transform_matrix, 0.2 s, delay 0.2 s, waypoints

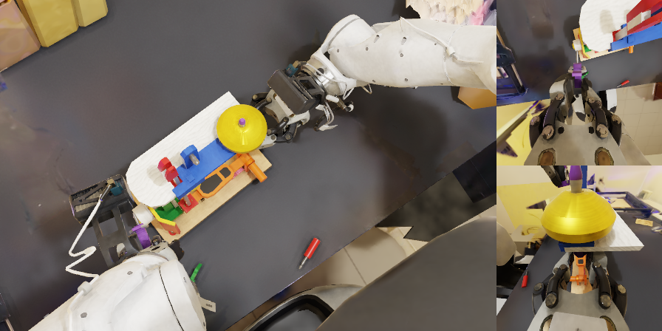R 438 -101 163, -7 99 -10, 100 6 -1, 22. L 359 112 244, 40 -7 -91, -16 -99 0, 12. Camera 208 46 1001, 22 -15 -96, -56 -83 0
right matrix: 0.003 0.998 -0.065 0.438 0.099 0.065 0.993 -0.101 0.995 -0.009 -0.099 0.163; gripper: 0.022
left matrix: 0.901 -0.164 0.402 0.359 -0.150 -0.986 -0.066 0.112 0.408 -0.001 -0.913 0.244; gripper: 0.012

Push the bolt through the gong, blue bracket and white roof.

right matrix: -0.006 0.997 -0.073 0.438 0.090 0.073 0.993 -0.101 0.996 0.000 -0.090 0.163; gripper: 0.000
left matrix: 0.925 -0.090 0.369 0.338 -0.087 -0.996 -0.025 0.033 0.370 -0.009 -0.929 0.264; gripper: 0.000
